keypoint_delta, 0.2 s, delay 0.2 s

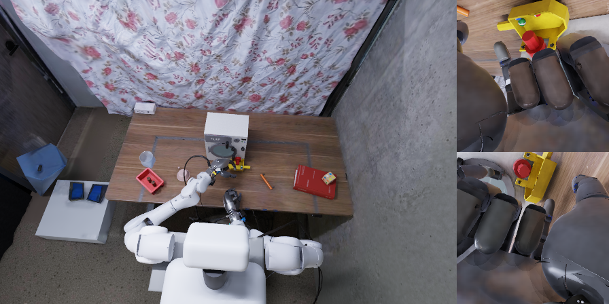R 80 1342 534, 58 16 80, 76 22 -61, 31, tips -63 -141 232, -63 -183 231, -25 -141 141, -5 -144 132, 11 -151 128. L 63 1253 614, 56 82 -9, -7 16 99, 32, tips -71 143 216, -72 187 220, -35 149 126, -21 153 116, -2 162 108. Camera 1383, 2 86 52, 100 -2 0

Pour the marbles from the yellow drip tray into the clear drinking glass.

R500501499504502497497499502t500500500i500500500 L606508514400527543394551533t500500500i500500500m500500500
